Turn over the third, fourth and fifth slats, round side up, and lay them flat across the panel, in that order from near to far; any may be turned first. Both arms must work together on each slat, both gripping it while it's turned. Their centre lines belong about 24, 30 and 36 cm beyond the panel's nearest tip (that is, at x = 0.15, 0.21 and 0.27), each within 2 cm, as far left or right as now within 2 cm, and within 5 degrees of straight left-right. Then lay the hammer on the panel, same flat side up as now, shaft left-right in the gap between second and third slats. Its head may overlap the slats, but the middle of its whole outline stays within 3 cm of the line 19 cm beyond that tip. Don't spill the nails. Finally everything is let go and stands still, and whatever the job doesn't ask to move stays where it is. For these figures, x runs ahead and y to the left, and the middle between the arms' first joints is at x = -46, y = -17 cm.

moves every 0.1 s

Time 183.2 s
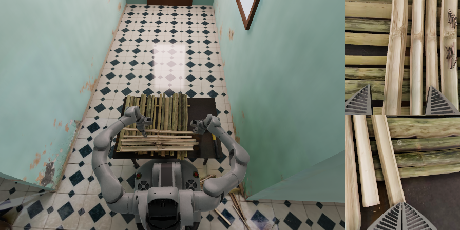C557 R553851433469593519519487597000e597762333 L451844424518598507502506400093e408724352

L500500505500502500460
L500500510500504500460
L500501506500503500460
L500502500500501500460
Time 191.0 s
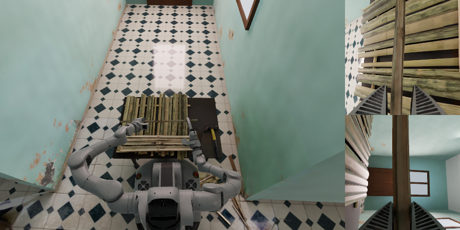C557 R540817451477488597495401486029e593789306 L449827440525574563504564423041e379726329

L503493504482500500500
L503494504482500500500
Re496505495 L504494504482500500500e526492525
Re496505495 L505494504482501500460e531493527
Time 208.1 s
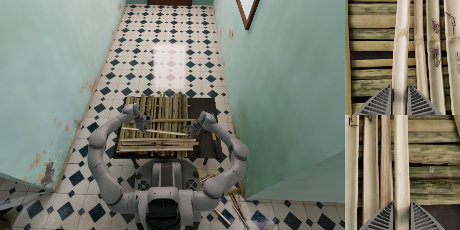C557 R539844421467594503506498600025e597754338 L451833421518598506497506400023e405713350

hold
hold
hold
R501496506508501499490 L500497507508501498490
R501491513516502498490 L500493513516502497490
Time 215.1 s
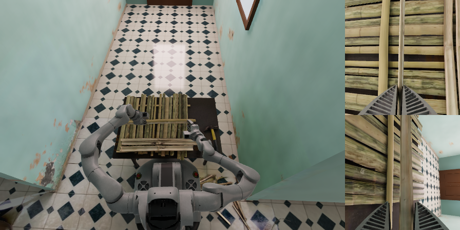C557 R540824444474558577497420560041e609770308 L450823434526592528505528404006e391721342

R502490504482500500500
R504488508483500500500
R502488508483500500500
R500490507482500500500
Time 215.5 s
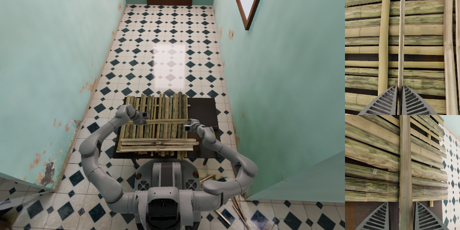C557 R541825443474578557496440580041e605765320 L450823434526592528505528404006e391721342

R499489507483500501500
R499488508483500501500
R499490507482499501500
R497489507483499501460
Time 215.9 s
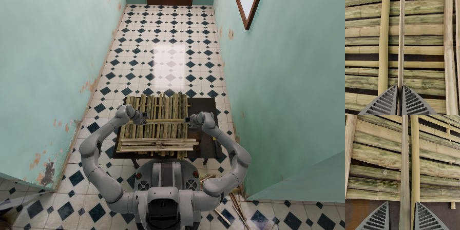C557 R541825442474591533496465594030e596760335 L450823434526592528505528404006e391721342

R497490507483500501460
R497491506490500501480
R497490506498500500487e494489510
R498495502500500500488e501494502
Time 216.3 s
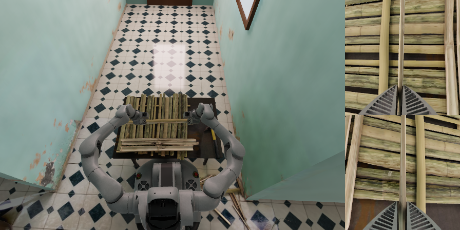C557 R541824442475594521495477597012e589756343 L449823435525592529505528404006e391721342

R499494503501500501488 L502500499
R499496502 L502500499
R500496503 L502500499
L502500499
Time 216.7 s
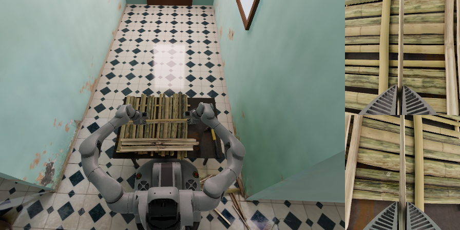C557 R540823443474594521496477597012e590755343 L449823435525592529505528404006e391721341

L502500499
L502500499
L502501499
L501500499
hold
R499504501507500500490 L501504500507500500494
R499508503514500500490 L501508502514500500494
R500520499515499500490 L501518498515501500494
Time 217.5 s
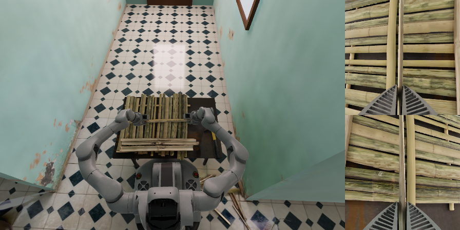C557 R540823446473590535496463593012e595759337 L449825438524588542505542409006e386724337

R500527498515499500490 L501525498515501500494
R500533498515500500490 L501530498516501500494
R500536498515500500490 L501532499516501500494
R500526495508499500490 L501523495508501501494
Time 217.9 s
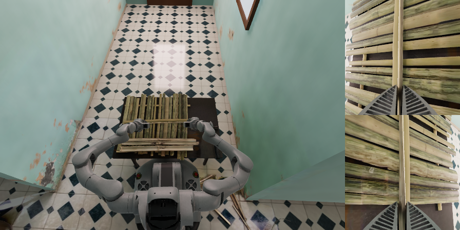C557 R540833448472580553497444583011e601767324 L449835440524576560504561421006e380733331

R499522495508499500490 L501521495507501501494
R499518502512499500490 L501517502512500500494
R499522497509499499490 L500521496509500500494
R499519496508499499490 L500518496508500501494
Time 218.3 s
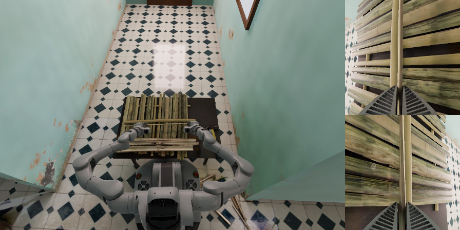C557 R541838450472572563497433574011e603771318 L450841442524568569504571429006e379738328

R499515497509500500490 L500515499509501501494
R498516496508499500490 L500515497508501500494e499520493
R498513496505499499490 L500512497505500500494e499516494
R499511496504499499490 L500512496504500500494
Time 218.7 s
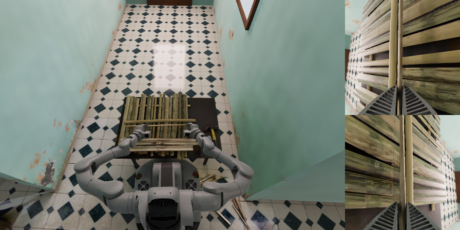C557 R541842450472563572497424565011e604774312 L450845442524559577504579439006e379745326

R499508498506500500490 L500508499506500501494
R498510498506500500490 L500509499506501501494
R498510497504499499490 L500510498505500500494
R498508497 L500508499
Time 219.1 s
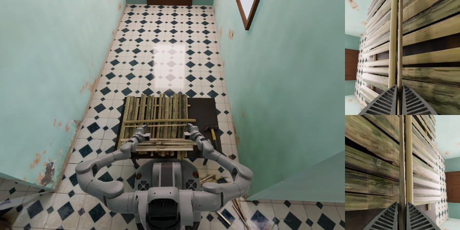C557 R540843451472558577497420560011e604776310 L450847443523553581504583445006e379748325

R499508497 L500507499
R498505498500500500514 L500503500500501501514
R498504498500500500509 L500502500500501501513
R499503498500500500507 L500500500501501501510
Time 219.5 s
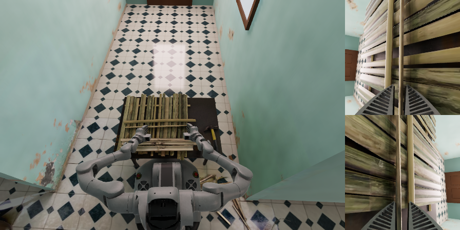C557 R540845451471557577498419559019e603777309 L450849442524553581504583444017e380749325

R501503498 L499499502
R501503498 L499499502
R501503498 L498499501
R501503499
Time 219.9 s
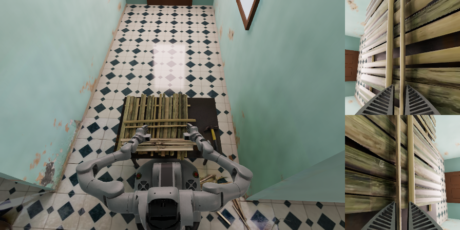C557 R540845450471557577498419559019e603777309 L450849443524553582503584445017e380749325

R501502499
R501502499
hold
hold
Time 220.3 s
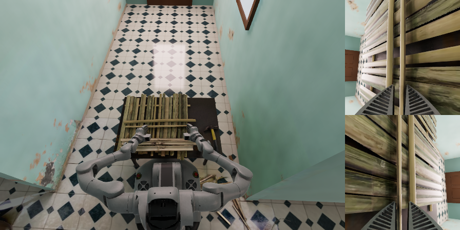C557 R540845450471557577498419559019e603777309 L450849443524553582503584445017e380749325

R501500497 L500499497
R501498494 L500498494
R500497489 L500497489
R500495485 L498497485
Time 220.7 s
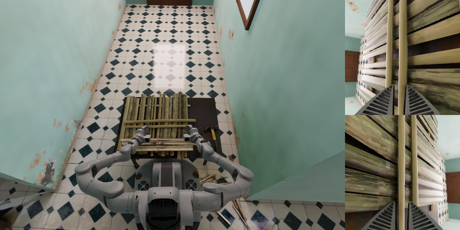C557 R540845447471558576497420559019e605776308 L450848441524552582503584445017e379749324

R504492481494501501500 L498495481492499501500
R508490478487502502500 L498493479484498501500
R511485477486502502500 L498485481483498501500
R512484475486502502500 L499484480484499502500
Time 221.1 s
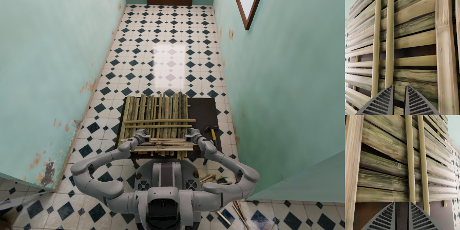C557 R543844435471570565500432574019e610770306 L451847428523569568503570428017e376741323

R513488474486503502500 L499487480484499502500
R512488477487503502500e507488499 L500488481484498501500
R507491488493502502500e503496498 L501491491490499500500
R505501484491501502505 L502492493491499501540
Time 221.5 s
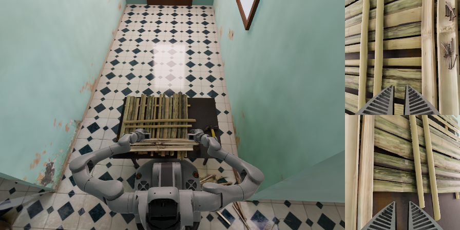C557 R547841426471580553504445584020e612765306 L451844420521582553503554416027e377735326

R505502480488501502505 L501496487488499501540
R507494491492502501500 L501495491490499501540e505496508
R506494494492502501500 L500497493490499501540e507497509
R504495494492502502500 L500501491489499501529
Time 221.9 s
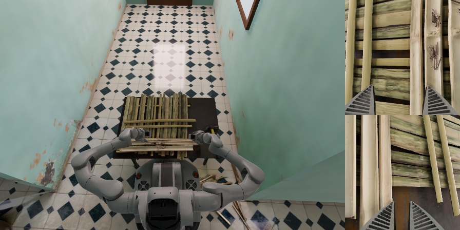C557 R549843419471586541506459591023e612763308 L451843414520590540503540408088e379733329

R502494497493502502500e495505507 L500499494490499501511
R502495498495501502500e495506505 L501497497493499500500
R500502495493501502500 L502498497493499500500
R499502494492501502500 L503500496490500500500
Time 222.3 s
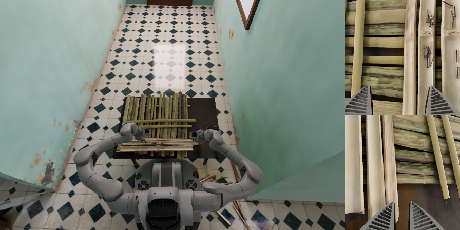C557 R551842416470589534508467594023e611764310 L450842412519593530504530405093e382731333

R499498498492502502500 L504499496489500500500
R500498499494502501500 L504497498492500500500
R499497501492502502500 L504499499489500501500
R500499501487502503500 L503501498484500501500
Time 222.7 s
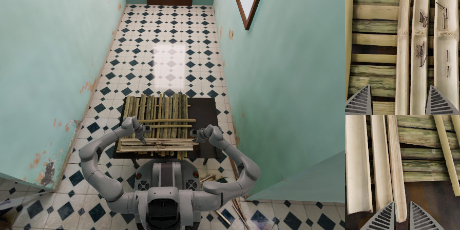C557 R551844412469593520512483598023e608765316 L450843409518598512505511401093e389729340

R499496505492501502500 L505497502491500500500
R496493508 L506496503
R497496504 L503498499
R499498502 L503499499
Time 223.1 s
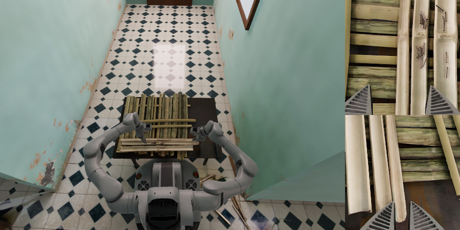C557 R551844414468594516512487598023e605765320 L451842410518598508504507400093e393728343

R499498502 L502499499
R499498502 L501499499
R499499502
hold
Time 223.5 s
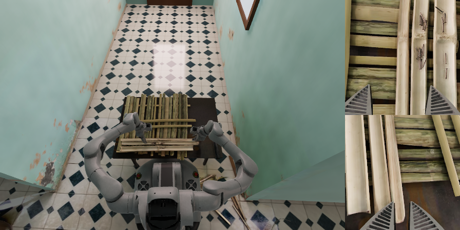C557 R551843414468593516512487598023e605765320 L451842410518598507504507400093e393728343

hold
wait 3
R501506500500500500477 L500503499
R501511500500500500477 L500505499
R501510499500500500495 L500505499
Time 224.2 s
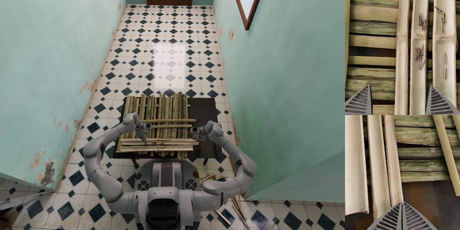C557 R551845415468593517512487598000e605766320 L451842409518598507504507400093e393728343

R500508498 L500504499
R500509499 L500504499e503491502
R500507499e503495499 L500503499e503489503
R500506498e504494500 L501494506
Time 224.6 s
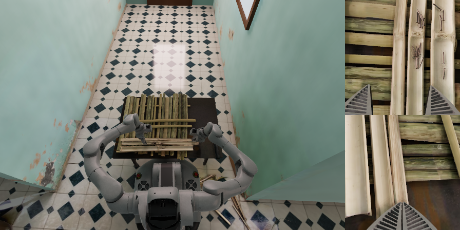C557 R550849413468594516512487599000e605766320 L451844408518598507505506400093e393726344

R502499504 L501497505
R500502502
R500505500
R499504499 Le503492502
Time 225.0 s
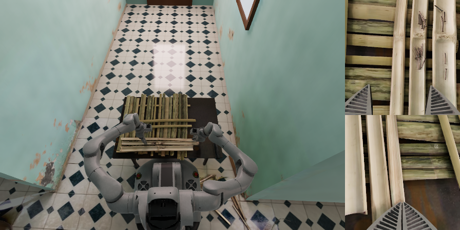C557 R551849415468593517512486598000e606765320 L451844408518598507504506400093e393726344

R499506498 Le503490502
R499507498 L501494505
R499506498
R499504498
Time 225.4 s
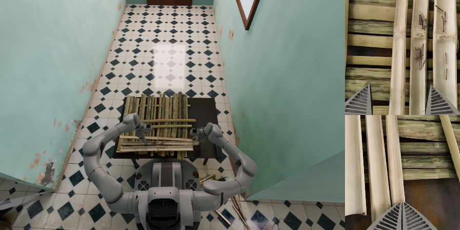C557 R551850415468593517512486598000e605766320 L451843409518598507504507400093e394724344

R500503498
R500502498
R500502498
R500502498
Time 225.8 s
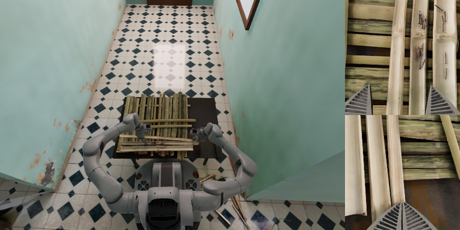C557 R551851415468593517512486598000e605766320 L451843409518598507505507400093e394724344

hold
hold
hold
hold
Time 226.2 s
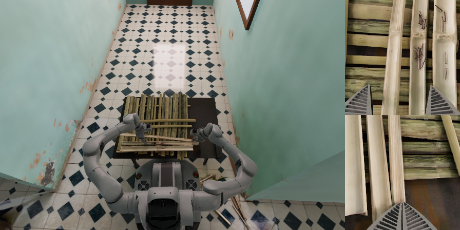C557 R551851414468593517512487598000e605766320 L451843409518598507504507400093e394724344

L500500506500502500460
L500499513500504500460
L499498510500503500460
L500499504500501500460
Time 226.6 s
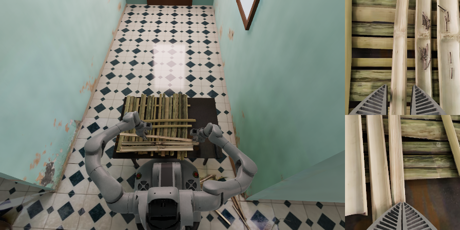C557 R551851414468593517512487598000e605766320 L451843412519598507501507400033e396723346

L499500500500500501469
L498500500500500501483
L498500500500500500483
L498500500500500500483
R496487500
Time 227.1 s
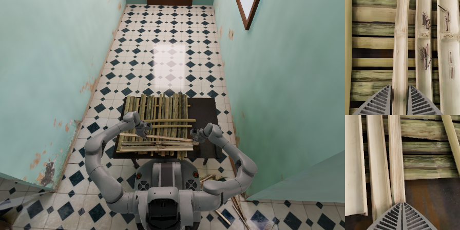C557 R551851414468593517512487598000e605766320 L451843412519598507501507400026e396723346

R493474500498499500500
R488476503496499500526
R484484506496498500526 Le504493502
R481491506496497500540e488491523 Le504491502
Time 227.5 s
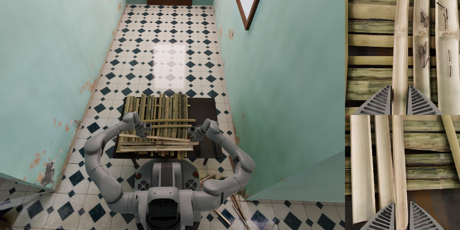C557 R546845412468594510510493599022e603764325 L450844411518598506501506400026e397723346

R481493507496497500529e488489523 L502496504
R486490511498499501538 L502495501
R489493509499499501527 L500492499
R494498504499499500513 L500488499
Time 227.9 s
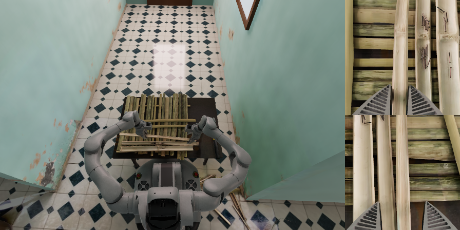C557 R540845412467594503507499600072e599762332 L451841412519598507500507400026e397720346

R498497504e502489505 L499487499
R500497504e505487503 L499489499
R502491510 L499491499e504486501
R501493507 L499493499e504486501
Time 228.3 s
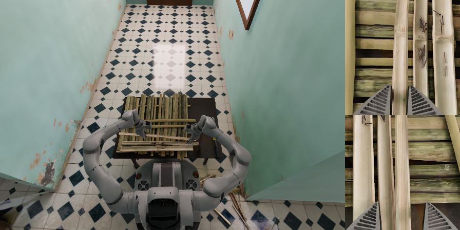C557 R540845413468595503507499600073e599759333 L451837412518598506501506400026e397717345

R501497504 L500491503
L501494501
Re504490501 L500496498
Re505488502 L500495497
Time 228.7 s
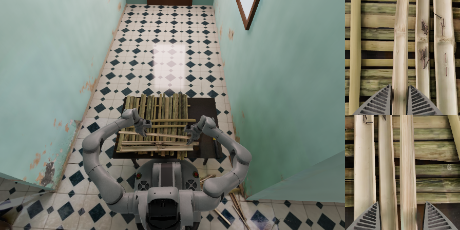C557 R539846412468595502506500600073e599758333 L451835413518598507500507400026e397715345

R501493506502500500460 L499497497
R500499500500500500460 L499500498e503492501
R500501499500500500460 L499501497e504493501
R500501499500500500480 L500498501
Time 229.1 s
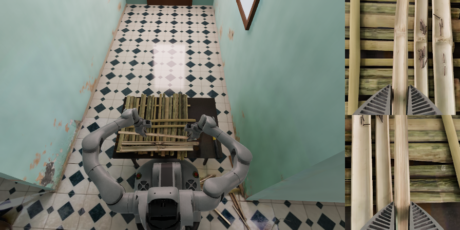C557 R540844414468595503506499600022e600757333 L451834412518598507500507400026e397714345

R500501499500500500488
R500501499500500500488
R500501500500500500488
hold
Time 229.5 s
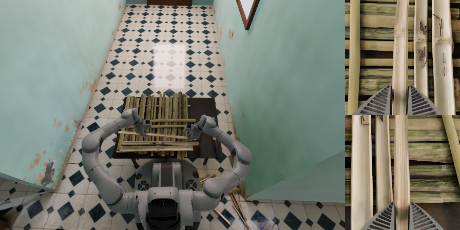C557 R540844414468595503506499600021e600756333 L451834412518598507501507400026e397713345

hold
hold
hold
R500495508508501499490 L500497508508501499490
R500491516516502498490 L500493516516501498490
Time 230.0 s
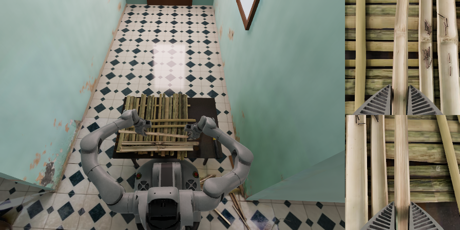C557 R540843417469594512508490599021e602756331 L451833415519597515500515401026e394713343

R500489516518501498490 L499492514518501497490
R500489515518500497490 L499493512518501497490
R500489514518500496490 L499495510518500496490
R500489513519500496490 L499497509518499496490
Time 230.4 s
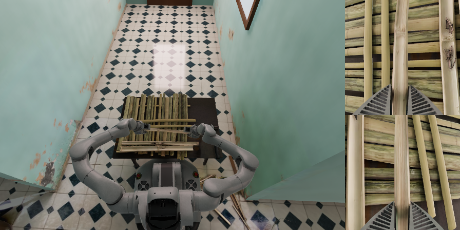C557 R540837426473588538508462592021e607757324 L451831424523588541500542409026e383716334

R500489513519499497490 L498498507518499496490
R500489512518498496490 L498499506518499496490
R499490511518498496490 L498501505517499496490
R498492510518499497490 L498502504517499496490
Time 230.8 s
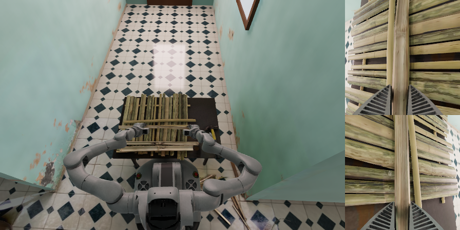C557 R540830434475577559504440580021e610758317 L451830429526574562504563423026e377721326

R499494508518499497490e503514480 L499502503518499497490e488525483
R500494507517499497490 L499502502518499497490e491526486
R499499504516499498490 L499506499517499498490
R499498505517499498490 L499504501517499498490
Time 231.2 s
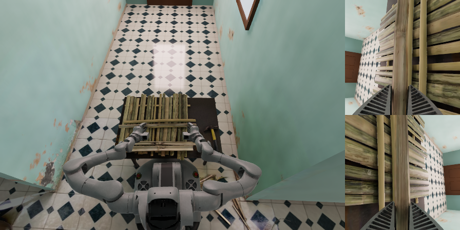C557 R540824440477558578501420560021e612763310 L451828434527552581507583444026e373730321

R500498504518499499490 L499502502517499499490
R500500503518499499490 L499501502517500500490
R499502502518500500490 L499502502517500500490
R499502502518500500490e489526485 L499503502518500500490
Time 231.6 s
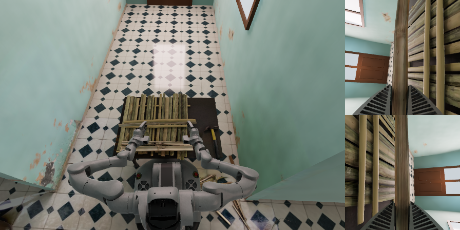C557 R540819444476530592500405531021e610771304 L451825439527524593508596472026e375741322

R500504500517500500490e487528485 L500504501518500501490
R500507498517500500490 L500505501517500501490
R499506499517500500490 L499504500517500501490
R499505500517500500490 L499504500518500500490
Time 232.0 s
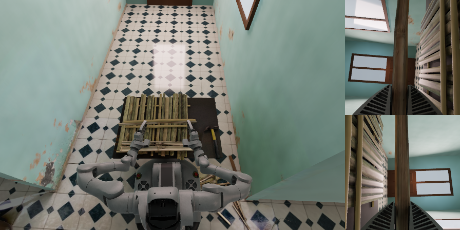C557 R540817445476504597501400504021e603781300 L451823442527498596507600500026e381753325

R500505499518500500490 L500504499518500500490e520544497
R500506499518501500490 L500505499518500501490e522547494
R499510498508501500490 L499515493506500501516
R500509499 L500515494495500501516
